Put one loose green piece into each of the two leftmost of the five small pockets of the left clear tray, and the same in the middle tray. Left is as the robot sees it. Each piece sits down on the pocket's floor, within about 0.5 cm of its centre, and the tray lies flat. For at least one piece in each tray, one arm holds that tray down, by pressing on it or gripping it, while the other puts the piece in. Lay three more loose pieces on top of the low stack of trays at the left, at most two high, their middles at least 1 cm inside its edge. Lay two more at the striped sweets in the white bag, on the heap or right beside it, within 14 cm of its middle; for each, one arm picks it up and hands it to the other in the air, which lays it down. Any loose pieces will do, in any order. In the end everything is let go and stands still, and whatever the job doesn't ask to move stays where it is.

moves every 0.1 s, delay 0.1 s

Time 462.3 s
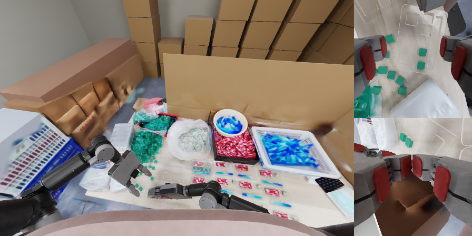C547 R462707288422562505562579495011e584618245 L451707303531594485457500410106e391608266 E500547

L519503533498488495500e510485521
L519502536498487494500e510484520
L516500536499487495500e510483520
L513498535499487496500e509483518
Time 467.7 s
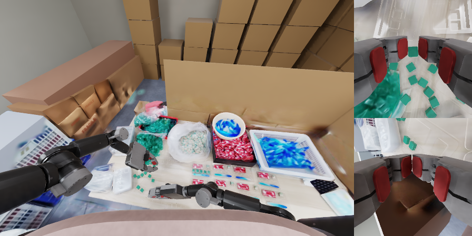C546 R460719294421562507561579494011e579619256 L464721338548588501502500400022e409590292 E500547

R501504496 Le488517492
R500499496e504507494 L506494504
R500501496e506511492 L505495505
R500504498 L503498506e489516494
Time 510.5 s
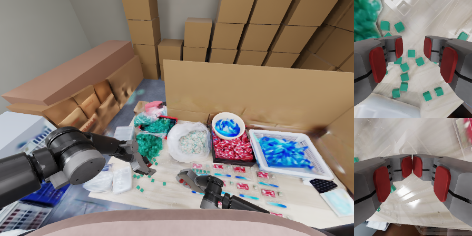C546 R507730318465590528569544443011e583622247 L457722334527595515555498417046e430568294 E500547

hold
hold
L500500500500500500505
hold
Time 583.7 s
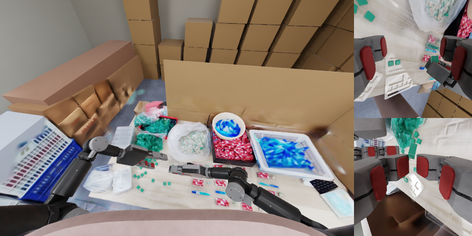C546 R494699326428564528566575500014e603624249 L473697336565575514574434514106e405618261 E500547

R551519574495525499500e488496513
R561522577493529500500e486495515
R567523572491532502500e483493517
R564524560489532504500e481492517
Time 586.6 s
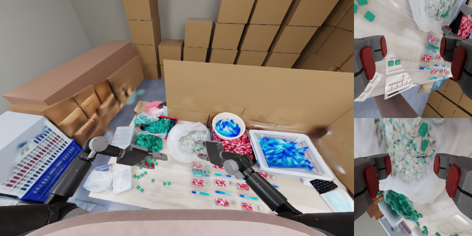C546 R544711370462574556521566428103e591621253 L473697336565575514574434514106e405618261 E500547

R504479495
R503480495
R503479495
R502488497
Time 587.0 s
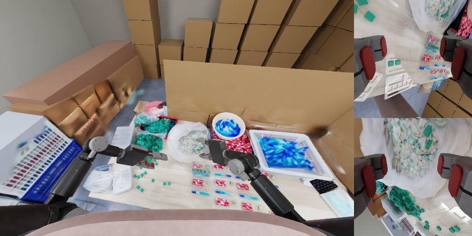C546 R546703368462573557521566428104e592622250 L473697336565575514574434514106e405618261 E500547

R500497500
hold
hold
hold
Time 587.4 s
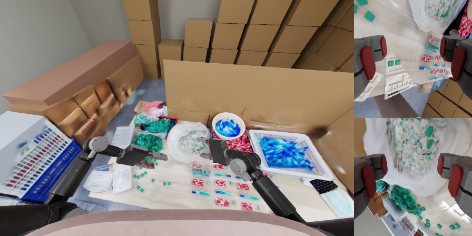C546 R546701368462573557520567428105e592622249 L473697336565575514574434514106e405618261 E500547

hold
L495506498501502503500e500500500
L482520493505509511500e497502498
L467534490511517521500e494504495
L457541489515524527500e492506491
L456535492517528528500e492506490
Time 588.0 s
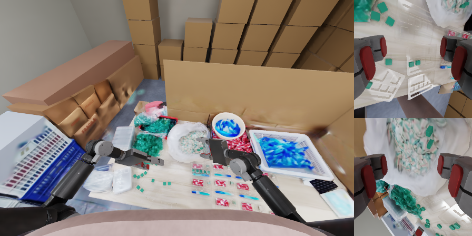C546 R546701368462573557520567428105e592622249 L463708333549586513587452494106e404619260 E500547

L460526497518530527500e492506489
L472516501516528523500e494505490
L484507503512522517500e496504493
L493502502508515510500e497502495
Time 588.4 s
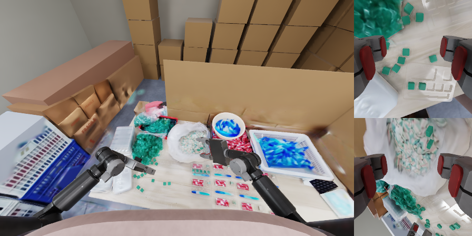C546 R546701368462573557520567428105e592622249 L447717333521595522586492450106e401621256 E500547

L498500500503506504500e499501498
hold
hold
hold
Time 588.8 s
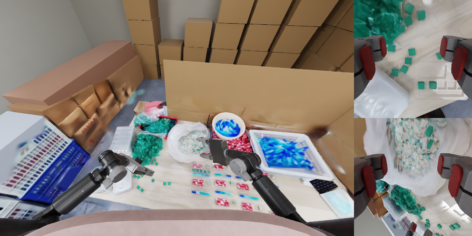C546 R546701368462573557520567428105e592622249 L446718333517595525581500442106e400622255 E500547

hold
L500505500500500500460
L500509499500500500460
L499510499500500500479
L499510499500500500484
L498510499500499500512
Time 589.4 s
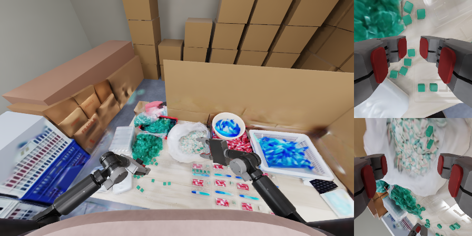C546 R546701368462573557520567428105e592622249 L447721333518595525581500441038e400622254 E500547

L498510499
L499510499
L499509499500500500508
L499508499
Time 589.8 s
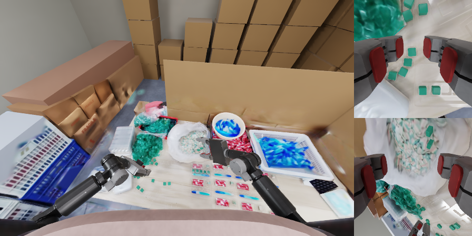C546 R546701368462573557520567428105e592622249 L446725333518595525581500442045e400622254 E500547

L499508500
L500508500
L500508500500500500506
L499508500
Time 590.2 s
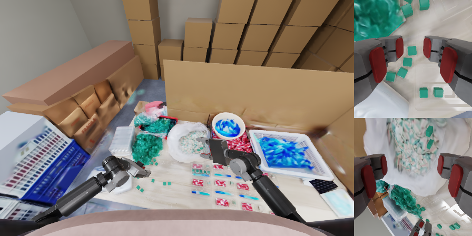C546 R546701368462573557520567428105e592622249 L446729333517595525581500442045e400622254 E500547

L499507499
L500506500500500500495
L500505500
L500503500500500500510
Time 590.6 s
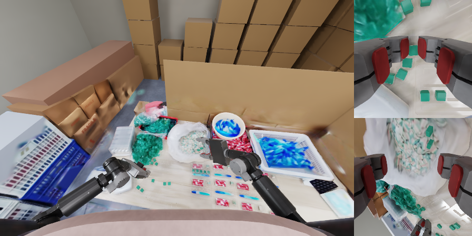C546 R546701368462573557520567428105e592622249 L445732333517595525581500442031e400622254 E500547

L500502500500500500495
hold
L500501500500500500506
L500501500500500500495
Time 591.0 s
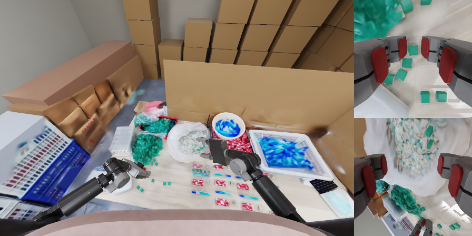C546 R546701368462573557520567428105e592622249 L445733333517595525581500442029e401622254 E500547

hold
L500501500499500500495
hold
hold
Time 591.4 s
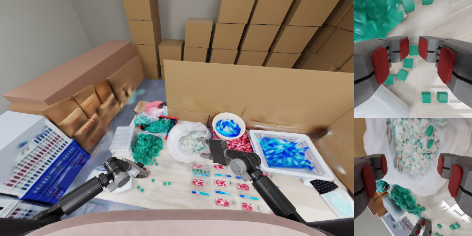C546 R546701368462573557520567428105e592622249 L445733333517595525582500442022e401622255 E500547

hold
hold
hold
L500499500
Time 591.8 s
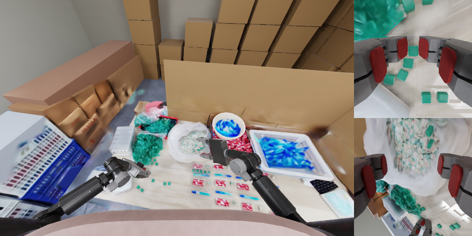C546 R546701368462573557520567428105e592622249 L445733333517595525582500442022e401621255 E500547

L500497500
L501486500
L500476500
L493469501
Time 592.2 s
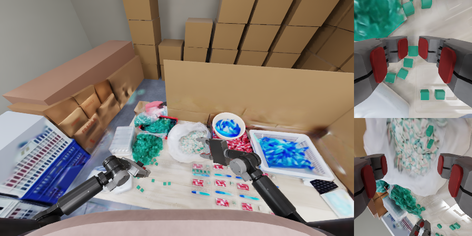C546 R546701368462573557520567428105e592622249 L445729333517595525582500443022e400622255 E500547

L487464500
L487469500
L490476500
L495487501
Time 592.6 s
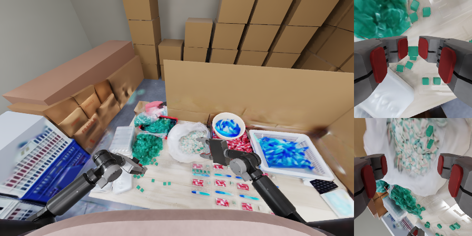C546 R546701368462573557520567428105e592622249 L441715333518595525582500442022e397622254 E500547

L499497500
hold
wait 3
L481506497e489500495
L440516493499500500500e463498487
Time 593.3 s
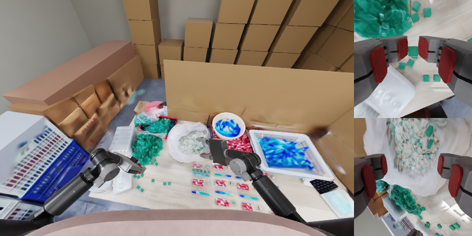C546 R546701367462573557520567428105e592622249 L439714333518595525582500442022e394621253 E500547

L409515494e446492482
L422505500501499501500e456490486
L464499502e481495493
L492500499
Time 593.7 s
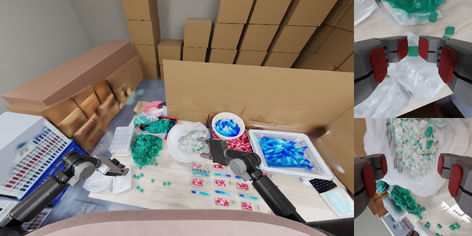C546 R546701368462573557520567428105e592622249 L410718331517595525582500443022e379619248 E500547

hold
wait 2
L500502500
L500505500
L500506500
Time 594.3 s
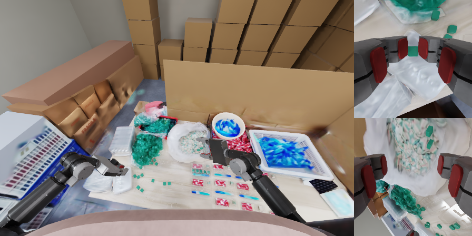C546 R546701368462573557520567428105e592622249 L409718331517595525582501442022e378619247 E500547

L500506500
L500506500
L500506500
L500503500500500500509
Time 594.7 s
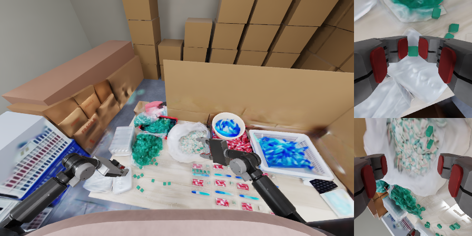C546 R546701368462573557520567428105e592622249 L410721331517595525582500442022e378619247 E500547

L500501500500500500509
L500499500500500500508
L500498500500500500511
L500497500
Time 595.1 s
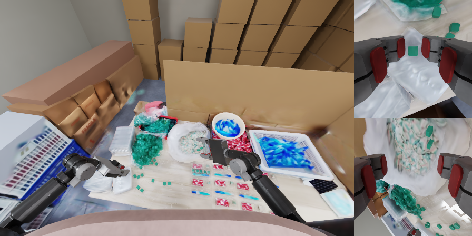C546 R546701368462573557520567428105e592622249 L410721331517595525582500442035e378619247 E500547

L500496500
L500493500500500500508
L500491500
L500489501500500500540
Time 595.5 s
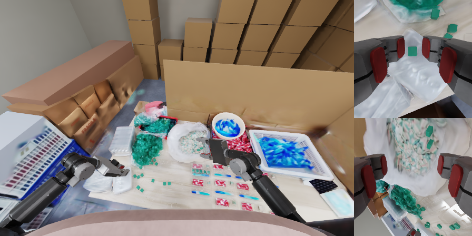C546 R546701368462573557520567428105e592622249 L410719331517595525581500442036e378619247 E500547

L500487500500500500540
L503485501500499500540
L505483500500499500531
L507482501500499500512
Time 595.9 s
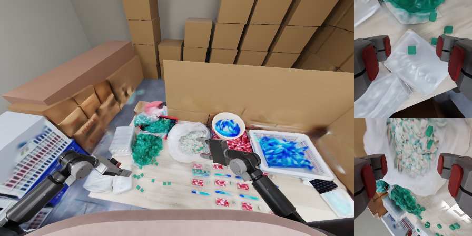C546 R546701368462573557520567428105e592622249 L410714331517595524582500443100e378619247 E500547

L507483501
L506485501
L505488500501499500500
L503494500
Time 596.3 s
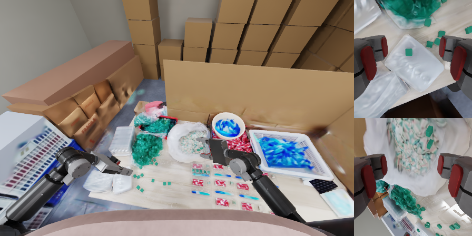C546 R546701368462573557520567428105e592622249 L413707331517595525583500444106e379619249 E500547

L502499500
hold
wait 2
L507505500499499500500e504501501
L524518498498498500500e515504503
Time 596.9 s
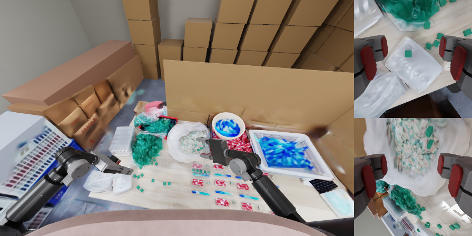C546 R546701368462573557520567428105e592622249 L414706331516595525583500444106e380620249 E500547

L546529496e527508503
L560531495e534508502
L557523496501500500500e531506503
L540512498e520503501
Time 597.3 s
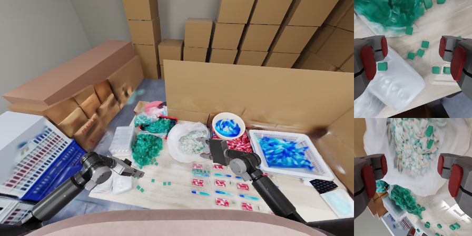C546 R546701368462573557520567428105e592622249 L433717330516596525584500446106e390622250 E500547

L518504499e509501501
L504501500
hold
hold
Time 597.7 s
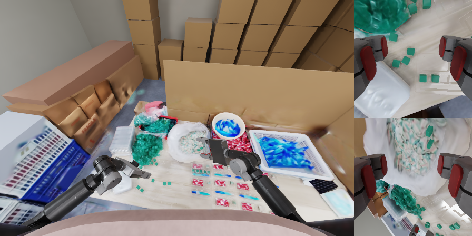C546 R546701368462573557520567428105e592622249 L441720329516596525584500445106e395623251 E500547

hold
L499503500500501500460
L499506500500501500460
L498508500500500500479
L498508500500500500485
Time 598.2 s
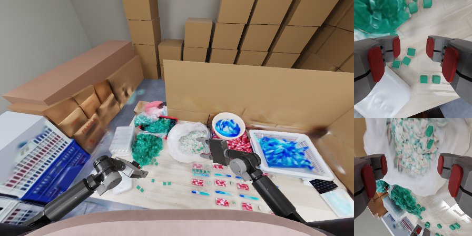C546 R546701368462573557520567428105e592622249 L441721330516595525584500445038e395622251 E500547

L498508500500500500519
L499508500
L499508499500500500507
L499508499
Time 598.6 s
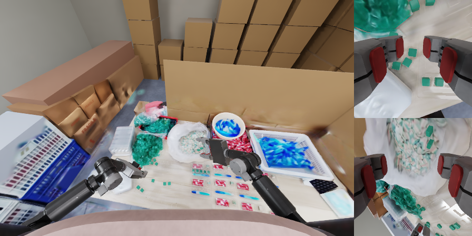C546 R546701368462573557520567428105e592622249 L440724330517595525584500445044e395622251 E500547

L498508500
L498507500
L499507500500500500506
L500507500
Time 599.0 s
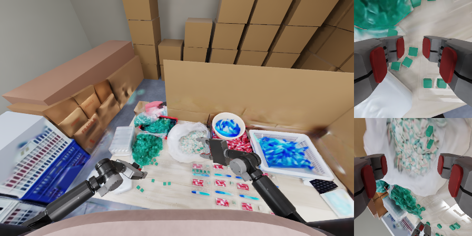C546 R546701368462573557520567428105e592622249 L440728330516595525584500445043e394623250 E500547

L500507500
L499507499
L499506500
L500504500500500500496
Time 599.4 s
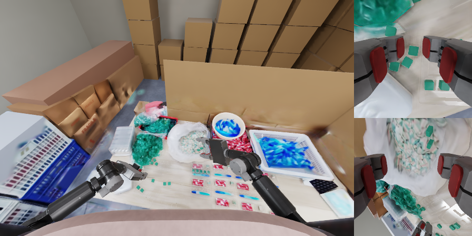C546 R546701368462573557520567428105e592622249 L439731329516595525584500446043e395623251 E500547

L500503500500500500490
L500503500
L500502500500500500506
hold
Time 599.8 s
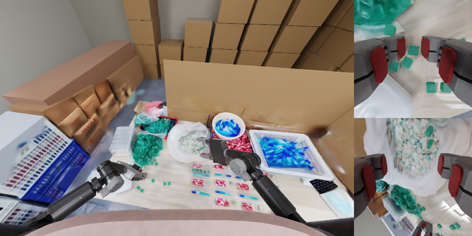C546 R546701368462573557520567428105e592622249 L439732329516595525584500446035e395623251 E500547

L500501500
hold
L500500500500500500495
L500501500500500500492
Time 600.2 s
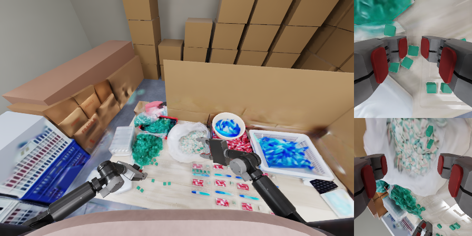C546 R546701368462573557520567428105e592622249 L439733329516595525584500446027e395623251 E500547

hold
hold
hold
hold
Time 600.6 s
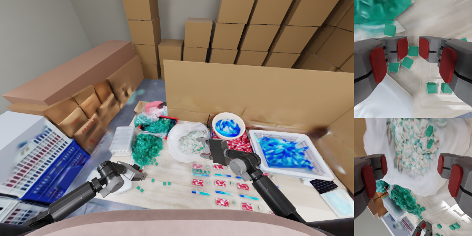C546 R546701368462573557520567428105e592622249 L439733329516595525584500446022e395623251 E500547

L500499500
L500497500
L500487499
L500476500
L495469496
L489464492
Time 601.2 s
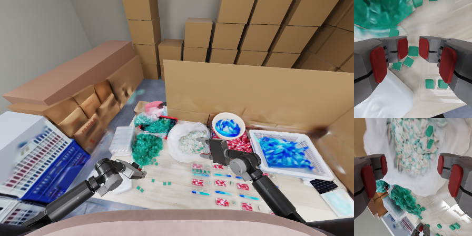C546 R546701368462573557520567428105e592622249 L439725330516595526584500446022e394623250 E500547

L489469492
L491475494
L495488497
L499497499
